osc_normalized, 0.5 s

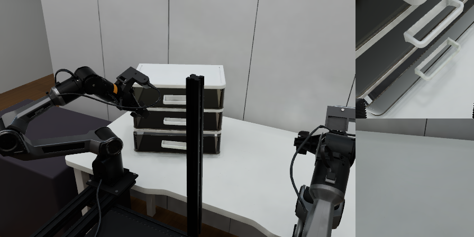R 113 -301 279, 87 1 -49, 5 -100 7, 99. L 134 273 242, 69 -21 -69, -37 -92 -9, 71. Camera -669 -267 726, 79 39 -48, 44 -90 0

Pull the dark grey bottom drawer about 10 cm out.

[0.000, 0.000, 0.000, 0.000, 0.000, 0.000, -1.00, 0.071, -0.217, -0.252, 0.455, 0.177, -0.295, 0.00]
